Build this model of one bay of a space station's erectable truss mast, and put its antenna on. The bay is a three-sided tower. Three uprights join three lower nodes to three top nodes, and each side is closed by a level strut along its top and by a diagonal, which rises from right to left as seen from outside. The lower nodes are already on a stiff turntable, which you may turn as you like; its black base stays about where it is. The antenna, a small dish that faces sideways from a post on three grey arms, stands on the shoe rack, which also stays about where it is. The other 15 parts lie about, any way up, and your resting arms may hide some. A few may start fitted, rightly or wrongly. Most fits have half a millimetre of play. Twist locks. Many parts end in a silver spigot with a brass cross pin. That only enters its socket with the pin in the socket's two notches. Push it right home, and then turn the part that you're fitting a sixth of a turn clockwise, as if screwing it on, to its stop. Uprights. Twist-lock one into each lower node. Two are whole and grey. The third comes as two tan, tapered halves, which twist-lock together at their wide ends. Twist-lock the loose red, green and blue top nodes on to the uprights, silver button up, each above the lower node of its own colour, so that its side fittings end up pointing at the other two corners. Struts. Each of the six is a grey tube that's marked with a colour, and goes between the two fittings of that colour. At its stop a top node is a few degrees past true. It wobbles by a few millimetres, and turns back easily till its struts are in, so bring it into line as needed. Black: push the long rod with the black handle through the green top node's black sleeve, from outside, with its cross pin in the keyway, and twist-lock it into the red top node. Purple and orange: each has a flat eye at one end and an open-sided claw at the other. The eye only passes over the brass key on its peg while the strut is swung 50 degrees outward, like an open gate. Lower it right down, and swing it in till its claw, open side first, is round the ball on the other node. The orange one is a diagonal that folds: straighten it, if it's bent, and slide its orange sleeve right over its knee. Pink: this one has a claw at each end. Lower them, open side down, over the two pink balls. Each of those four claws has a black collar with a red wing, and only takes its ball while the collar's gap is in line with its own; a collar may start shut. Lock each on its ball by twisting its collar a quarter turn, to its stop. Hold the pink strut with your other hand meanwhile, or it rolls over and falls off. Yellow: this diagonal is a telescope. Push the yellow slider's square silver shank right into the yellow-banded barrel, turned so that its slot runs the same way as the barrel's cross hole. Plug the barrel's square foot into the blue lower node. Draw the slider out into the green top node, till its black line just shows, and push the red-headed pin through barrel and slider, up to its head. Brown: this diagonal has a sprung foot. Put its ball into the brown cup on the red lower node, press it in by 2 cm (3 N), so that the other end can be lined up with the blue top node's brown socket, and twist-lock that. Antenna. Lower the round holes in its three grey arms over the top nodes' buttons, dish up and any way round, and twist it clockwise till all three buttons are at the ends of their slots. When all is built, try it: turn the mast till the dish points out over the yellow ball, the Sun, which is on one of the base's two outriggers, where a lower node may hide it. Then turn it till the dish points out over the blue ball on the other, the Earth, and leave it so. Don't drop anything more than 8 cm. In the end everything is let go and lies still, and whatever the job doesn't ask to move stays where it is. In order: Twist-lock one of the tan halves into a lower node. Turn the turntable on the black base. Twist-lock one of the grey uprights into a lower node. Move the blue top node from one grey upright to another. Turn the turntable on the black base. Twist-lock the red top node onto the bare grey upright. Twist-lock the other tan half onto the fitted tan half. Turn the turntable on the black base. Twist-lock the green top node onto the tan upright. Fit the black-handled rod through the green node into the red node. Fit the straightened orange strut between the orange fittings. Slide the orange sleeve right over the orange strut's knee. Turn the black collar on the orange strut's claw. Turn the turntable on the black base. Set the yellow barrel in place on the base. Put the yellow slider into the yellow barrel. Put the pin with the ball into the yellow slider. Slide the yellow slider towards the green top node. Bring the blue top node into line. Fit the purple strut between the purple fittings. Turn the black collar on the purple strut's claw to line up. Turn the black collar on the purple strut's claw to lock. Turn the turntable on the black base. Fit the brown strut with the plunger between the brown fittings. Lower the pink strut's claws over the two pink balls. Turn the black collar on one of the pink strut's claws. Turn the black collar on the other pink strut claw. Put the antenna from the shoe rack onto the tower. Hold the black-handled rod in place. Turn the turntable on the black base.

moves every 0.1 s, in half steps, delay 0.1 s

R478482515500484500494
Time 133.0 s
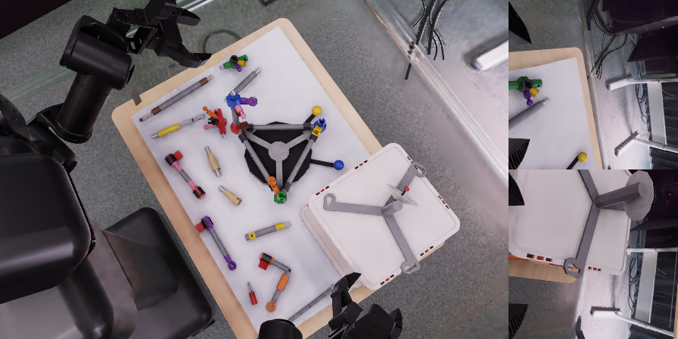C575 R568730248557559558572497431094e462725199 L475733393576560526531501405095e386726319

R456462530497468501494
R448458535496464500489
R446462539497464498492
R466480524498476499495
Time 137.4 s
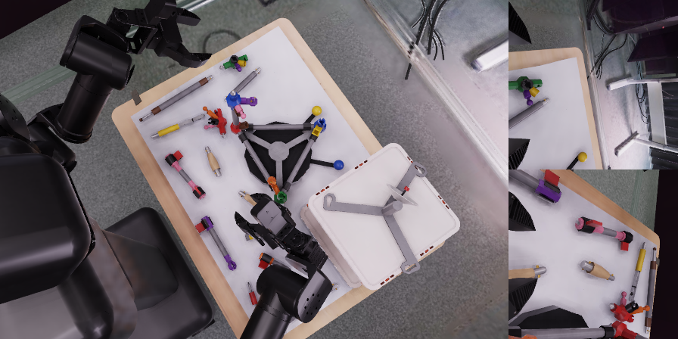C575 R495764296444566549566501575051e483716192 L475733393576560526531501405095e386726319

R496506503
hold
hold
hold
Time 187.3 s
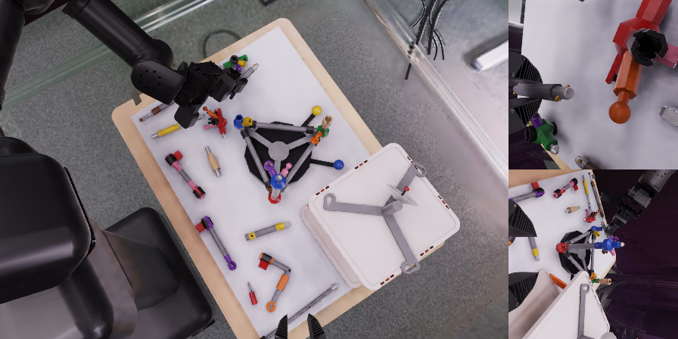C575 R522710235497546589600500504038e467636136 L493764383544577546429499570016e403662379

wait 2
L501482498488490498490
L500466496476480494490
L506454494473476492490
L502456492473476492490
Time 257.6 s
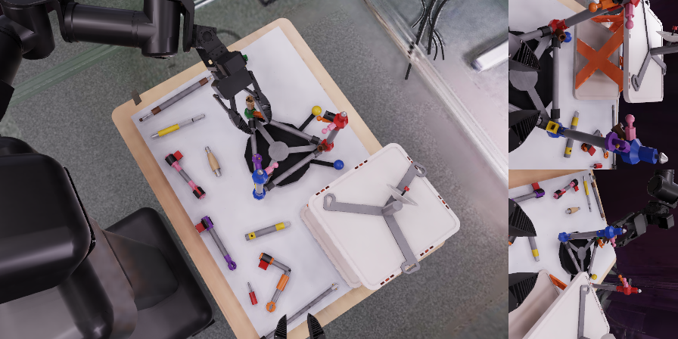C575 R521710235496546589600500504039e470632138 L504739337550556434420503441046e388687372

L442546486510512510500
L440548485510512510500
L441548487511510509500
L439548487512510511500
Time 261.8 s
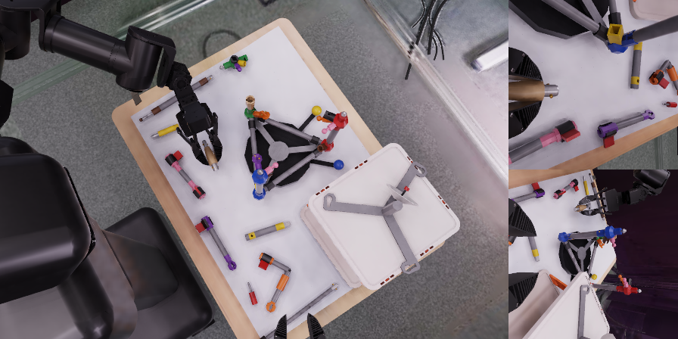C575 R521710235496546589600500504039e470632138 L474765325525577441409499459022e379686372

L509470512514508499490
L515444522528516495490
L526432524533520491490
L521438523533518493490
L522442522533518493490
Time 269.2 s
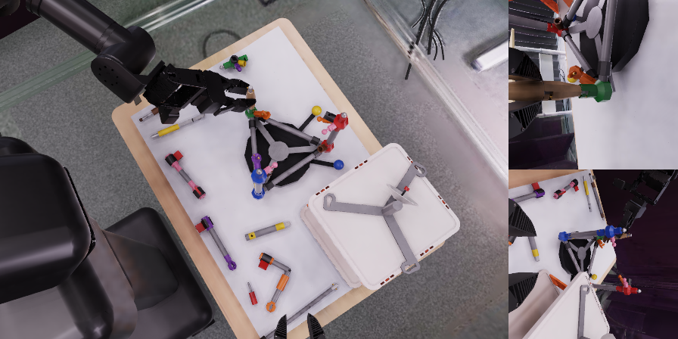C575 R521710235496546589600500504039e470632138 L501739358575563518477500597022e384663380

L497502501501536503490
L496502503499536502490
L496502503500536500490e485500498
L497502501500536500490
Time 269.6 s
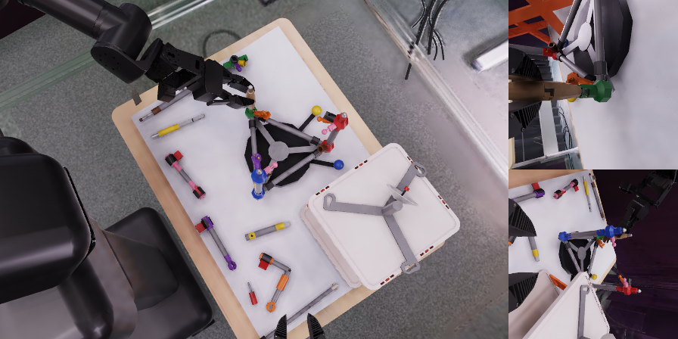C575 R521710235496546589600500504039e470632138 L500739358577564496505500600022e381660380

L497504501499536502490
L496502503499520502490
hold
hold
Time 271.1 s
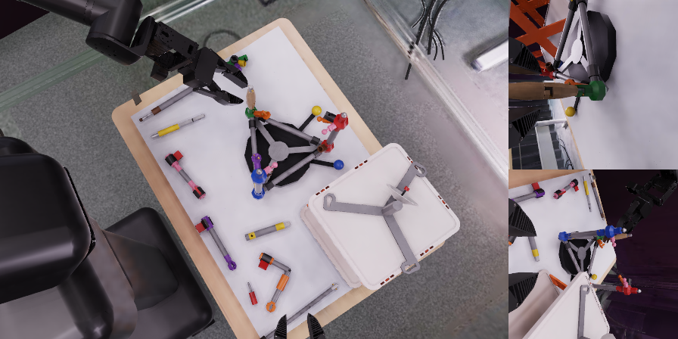C575 R521710235496546589600500504039e470632138 L494736359574565481524501597038e374658379

L480468507
L498484503
L504494497
L504494500
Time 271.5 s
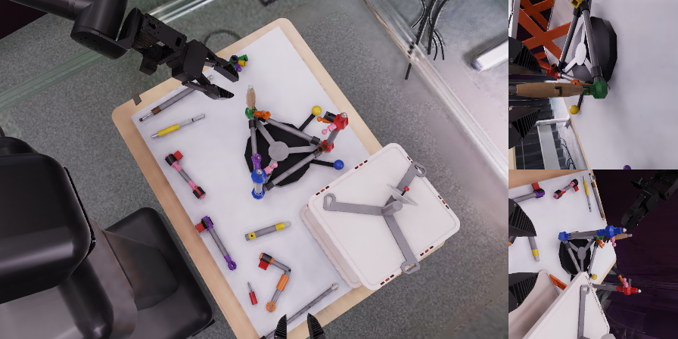C575 R521710235496546589600500504039e470632138 L490732360574565481524500597038e368657378

L503496499
hold
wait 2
L506506501502510505505
L510512503505518512505
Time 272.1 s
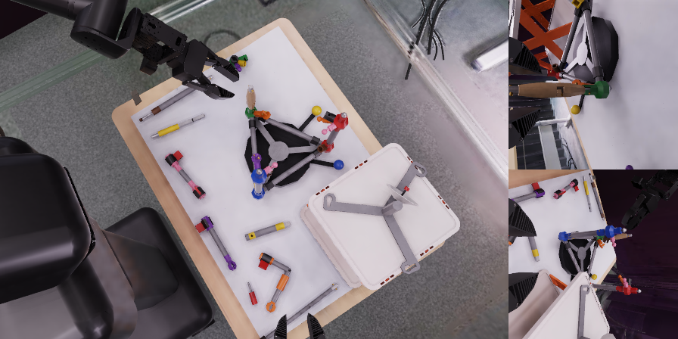C575 R521710235496546589600500504039e470632138 L490732360573565480526500597039e369657378

L510506508504510509500
L510504508502510508505
L507508504504514509500
L510504506505514507500
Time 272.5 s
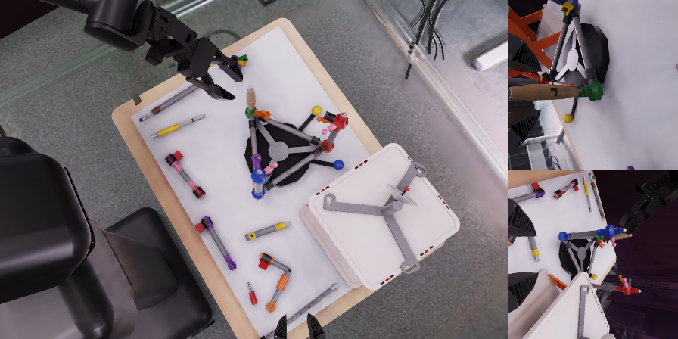C575 R521710235496546589600500504039e470632138 L492733360566571475536500593044e375656379

L510506503504514509500
L510508506504514509500
L510506506504514509500
L503506506503506506500
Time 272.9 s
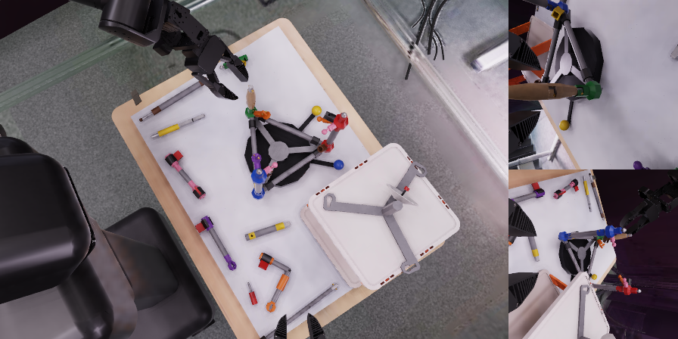C575 R521710235496546589600500504039e470632138 L494734360559575470546500589046e381655380

L503502504
hold
hold
hold
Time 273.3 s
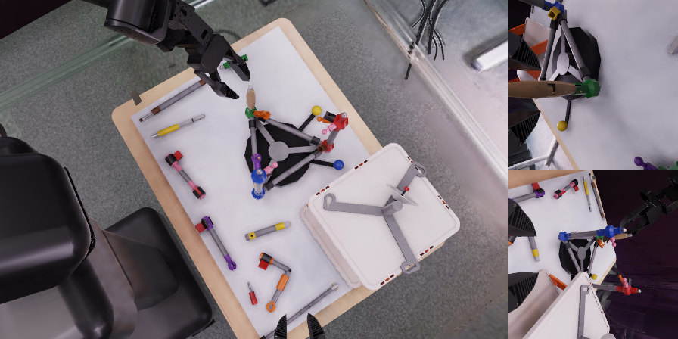C575 R521710235496546589600500504039e470632138 L495735361557577470547500588046e384655381

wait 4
L515520490
L529540482
L524542477499502502496
L518534485
L514522492500500500487
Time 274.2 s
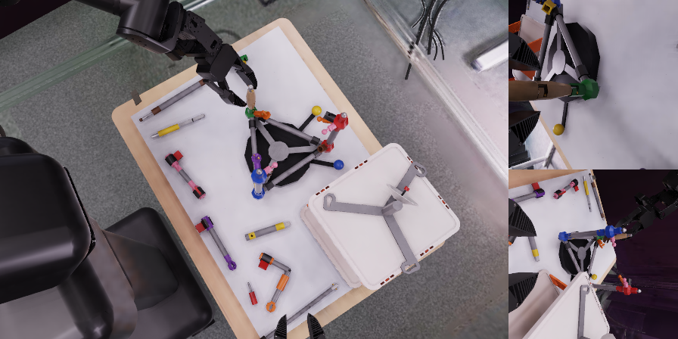C575 R521710235496546589600500504039e470632138 L499741358557577470547500588045e389657381

L508516493500500500489
L505512496500500500483
L506510494500500500488
L502508497499500502492
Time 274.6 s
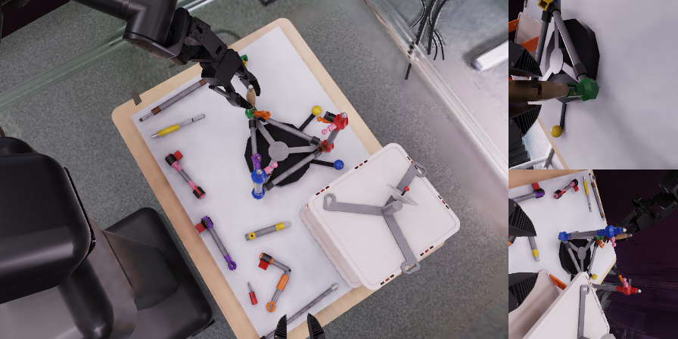C575 R521710235496546589600500504039e470632138 L501743357557577470547499588029e392658381

L501504498
L483502486500490500500
L465502472500480500500
L455502457497478501500
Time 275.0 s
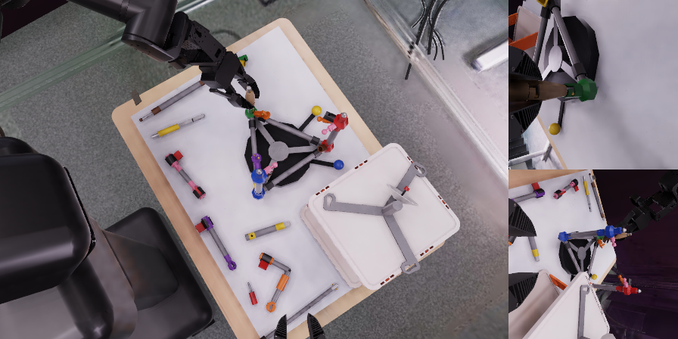C575 R521710235496546589600500504039e470632138 L500744356559577474542498591024e391658381

L458502449497478501500
L463502443497480501500
L467502440496480503500
L472502436496480503500
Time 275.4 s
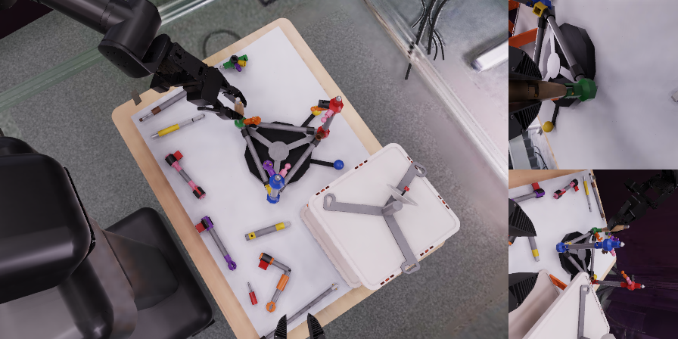C575 R521710235496546589600500504039e470632138 L493744349563577486524498597024e385659380

L474502431496480500500
L481500428496482500500
L485500425496482500500
L493500425496480500500
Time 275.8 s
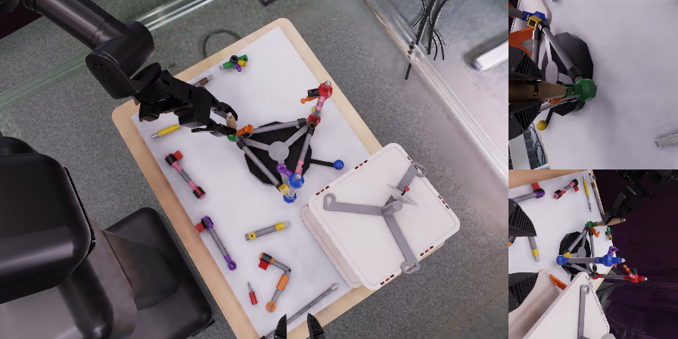C575 R521710235496546589600500504039e470632138 L489744340564577498506498600025e386662380

L496500425496480500500
L501500428496482500500e542542491
L507498430496480500500e548548488
L512498433496480500500
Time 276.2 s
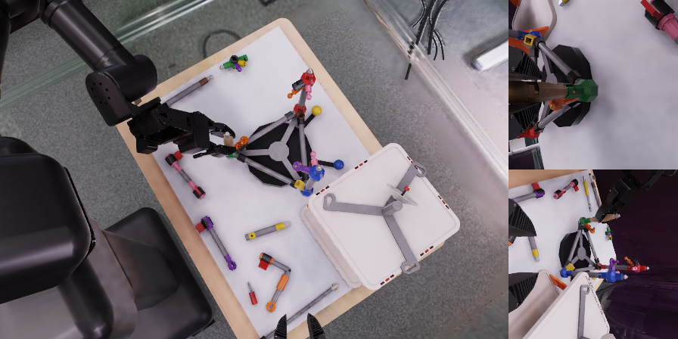C575 R521710235496546589600500504039e470632138 L489744329563577509489498599025e394668379

L516498434497480498500
L522498439497478498500
L527498439496478500500
L533498445497478498500
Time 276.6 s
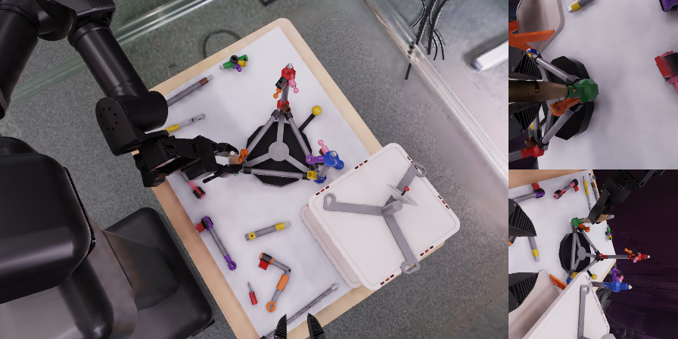C575 R521710235496546589600500504039e470632138 L492744318561577520472498596025e407677374

L537498450497478498500
L533498461498482499500
L530498471498486499500
L523498479498490499500
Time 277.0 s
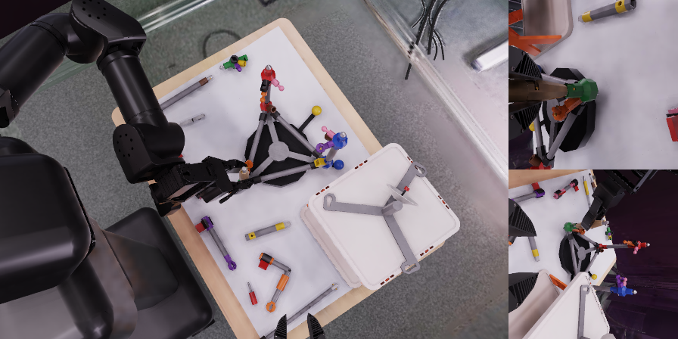C575 R521710235496546589600500504039e470632138 L498744310557577528458498591025e419684366

L521498482498490499500
L513498489498494499500
L508498493
L504498497499500497522
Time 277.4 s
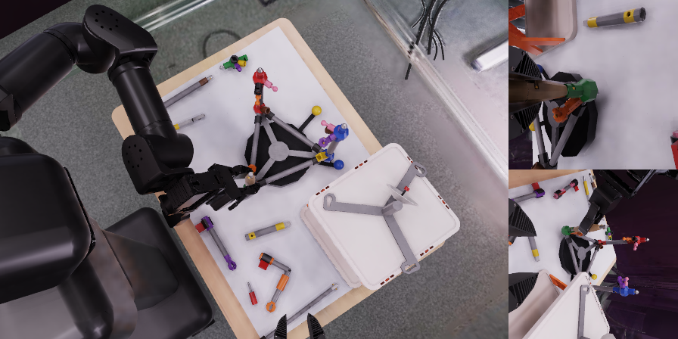C575 R521710235496546589600500504039e470632138 L501744308555577531453498588025e424687362

L504498497499500497522
L499500497498500499517
L499500497498500499507
hold
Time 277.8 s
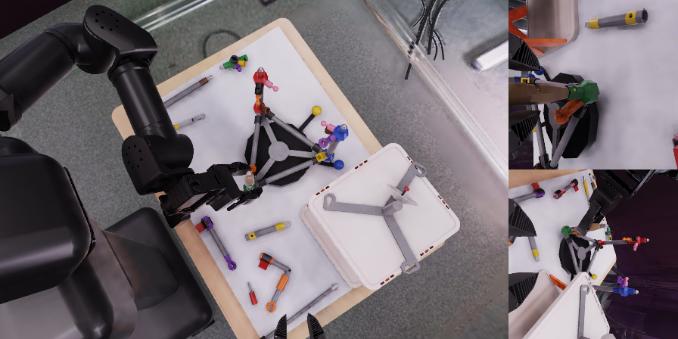C575 R521710235496546589600500504039e470632138 L502744307556577531453499588045e424687362

hold
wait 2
L486480492
L472460484
L468452480
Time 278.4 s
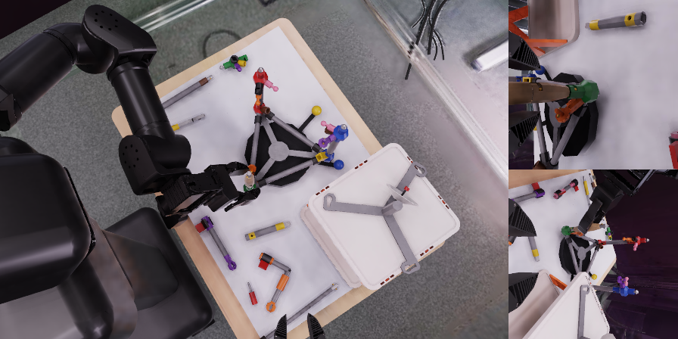C575 R521710235496546589600500504039e470632138 L500742306556577531452499588046e424687363

L467452482
L481472489
L496490495e507486504
Le505488503
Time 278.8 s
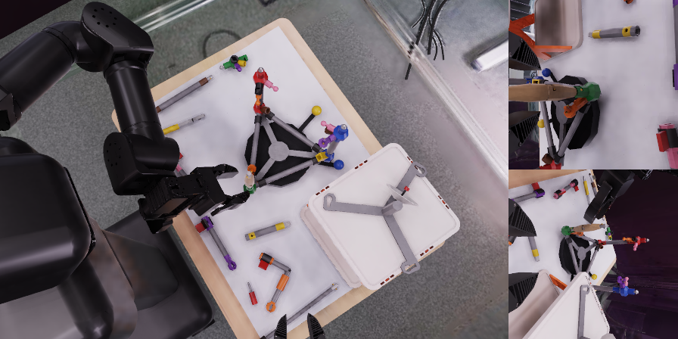C575 R521710235496546589600500504039e470632138 L495735303556577530453500588046e424686363

hold
hold
hold
L471498507493502505500
L442496518486504508500
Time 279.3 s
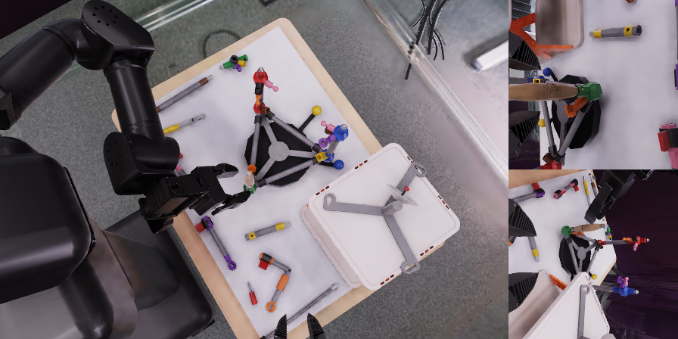C575 R521710235496546589600500504039e470632138 L493735304556578529453500588046e423684364

L454492520490502506500
L473500536493502505500
L484510557493502505500
L486512575495500504500
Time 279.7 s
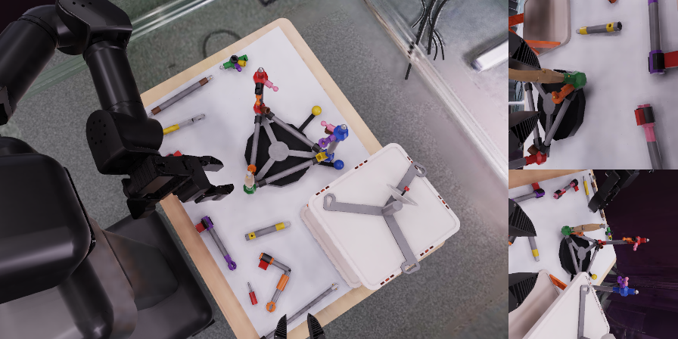C575 R521710235496546589600500504039e470632138 L485735309552583521455505589046e412680371

L488512571495500502500e430456532
L491512573495500502500
L490514575497500505500
L494516577497500505500
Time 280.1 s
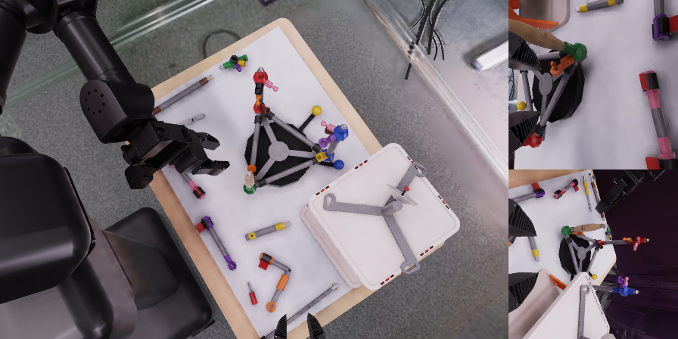C575 R521710235496546589600500504039e470632138 L482738322550585516457508590046e398672377

L497516576496500503500
L496516578496500503500
L497516576495500504500
L499516580495498504500
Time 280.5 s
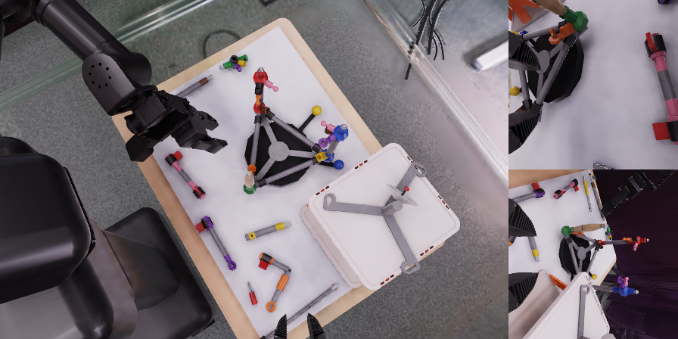C575 R521710235496546589600500504039e470632138 L481742336548587512458511590046e387667379

L500516578496498503500
L498516577496500503500
L498518577496500503500
L500516578496498503500
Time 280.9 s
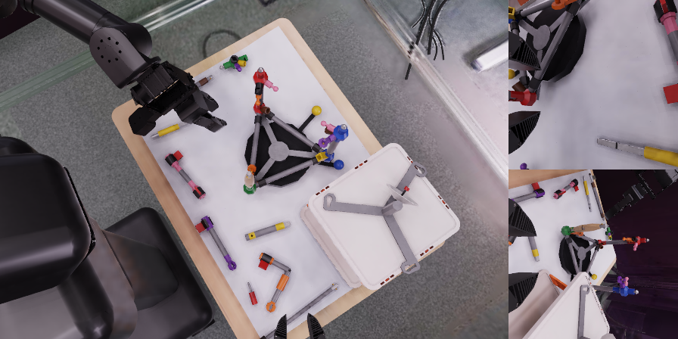C575 R521710235496546589600500504039e470632138 L480746350546589507459514590046e382664380

L498518577495500504500
L500518578495500504500
L500518578496498503500e500506500
L499518575495500504500e504508500
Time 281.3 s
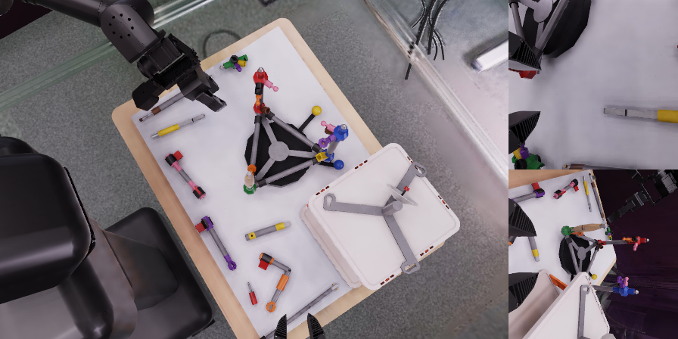C575 R521710235496546589600500504039e470632138 L480750364543590503460516590046e381662380

L496524573494500506500
L498522574495500504500
L496522573493500505500
L498522574493500505500
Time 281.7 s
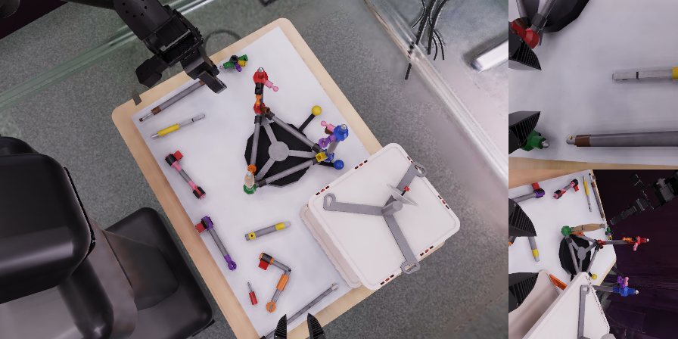C575 R521710235496546589600500504039e470632138 L479755377540591498461520590046e383663380

L498522570494500506500
L498514545
L497512535496500503500
L496514532495502504500
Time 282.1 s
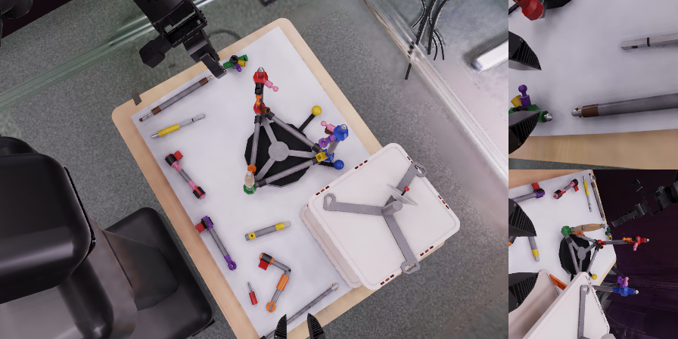C575 R521710235496546589600500504039e470632138 L479759388537592493461522589046e389664380

L496514537497500505500
L498510529
L495508525497500501500
L496506519
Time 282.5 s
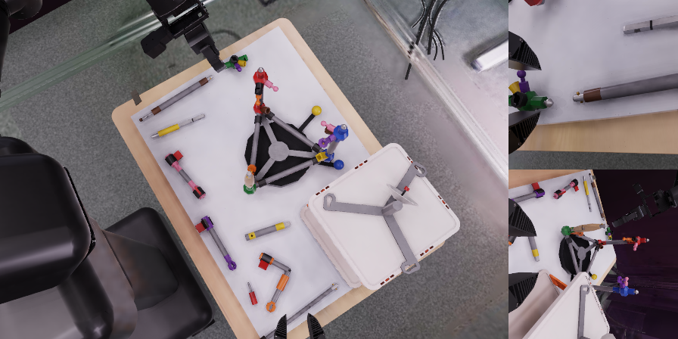C575 R521710235496546589600500504039e470632138 L478761393535593490462524589046e393664380

L499506518498500503500
L498506515
L501504514
L498504515499500502500
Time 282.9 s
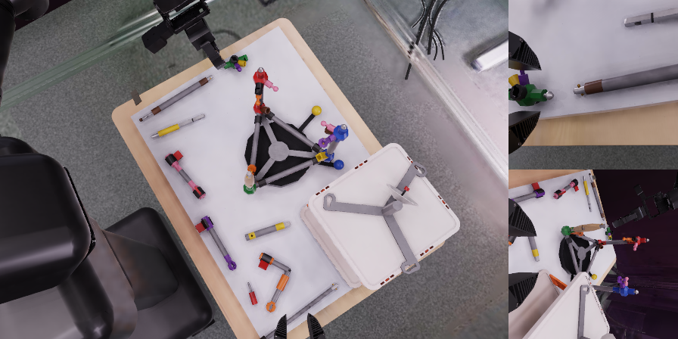C575 R521710235496546589600500504039e470632138 L478762396534593488462525589046e396665379

L499504511
L500502509
L497500505
hold
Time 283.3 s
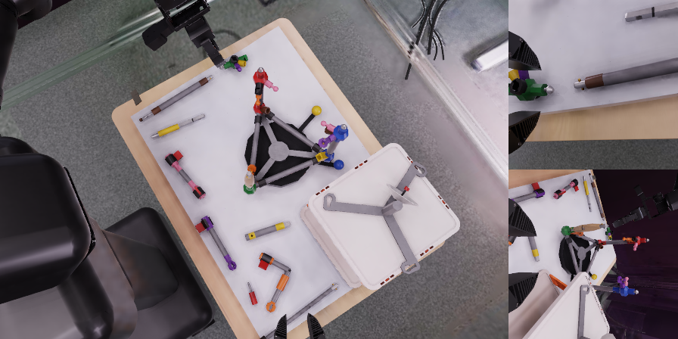C575 R521710235496546589600500504039e470632138 L477763398533593487462526589046e398665379

hold
L509520500
L517542498500498500500
L516548493
L509542496
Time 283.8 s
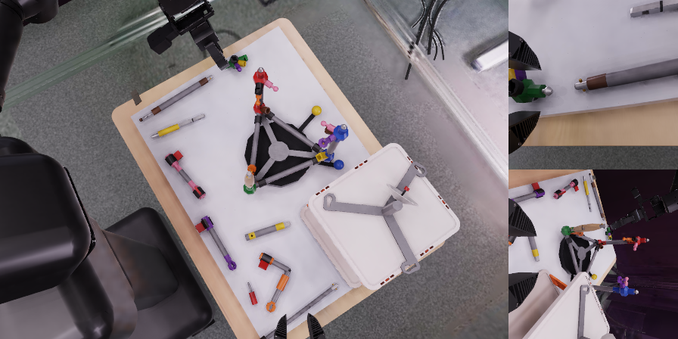C575 R521710235496546589600500504039e470632138 L480768397534593488462526589046e401667378

L507532499
L505528498
L503518499500498500460
L500508500500500500460
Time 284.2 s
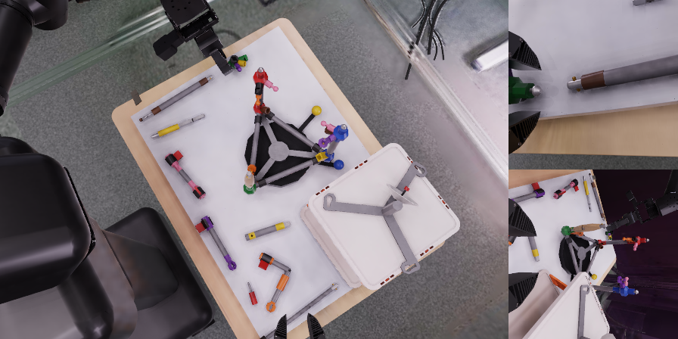C575 R521710235496546589600500504039e470632138 L482774396534593488461526589042e404670377

L499502502500500500463
L499502502500500500482
L499502502500500500484
L499502502500500500484
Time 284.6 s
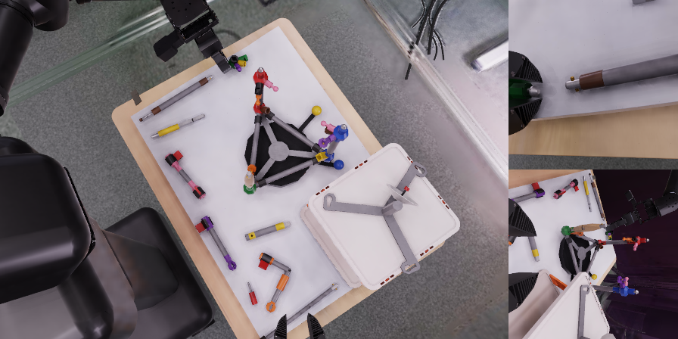C575 R521710235496546589600500504039e470632138 L482774396534593487461526589017e405670377

L499500502500500500484
L496480503
L496460503
L498446503
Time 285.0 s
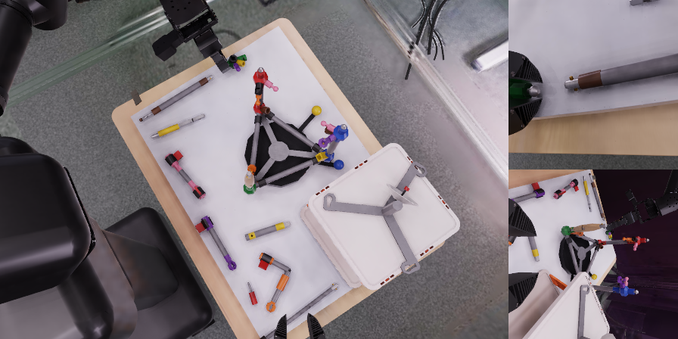C575 R521710235496546589600500504039e470632138 L481772397533594487461526589017e404669377

L502442501
L503464502
L506484501
L503496499
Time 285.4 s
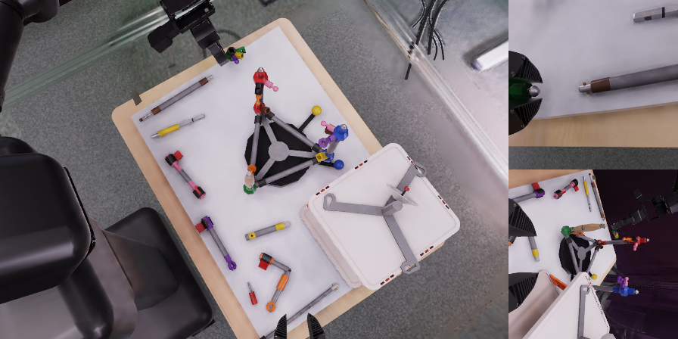C575 R521710235496546589600500504039e470632138 L481764397534593488461526589017e401666379

L503496499
L503496499
L503496499
L503496499
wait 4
L484462480492492502490
L466424458482484504490
L465404455479480500490
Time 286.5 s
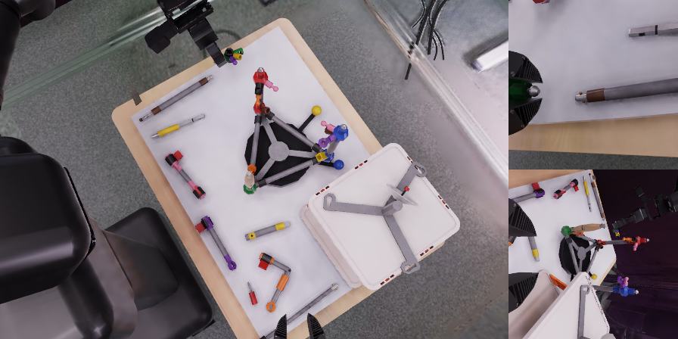C575 R521710235496546589600500504039e470632138 L478759393533593484457530585017e398664379

L467408452478480502490
L469412448476480502490
L473414446474478502490
L475420447473476503490
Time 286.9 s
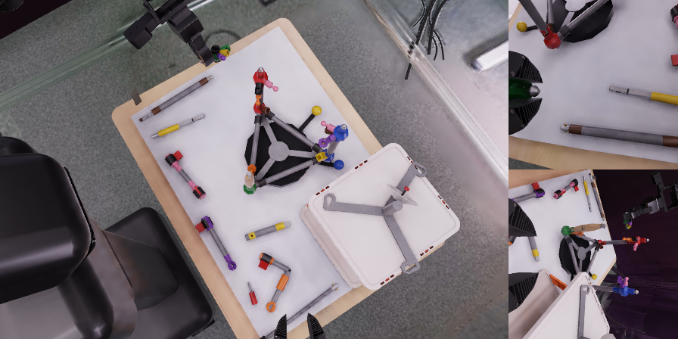C575 R521710235496546589600500504039e470632138 L472740382535590473444543571017e385659380

L478430449475478504490
L483440449475478504490
L488444448473476503490
L492452448472476505490
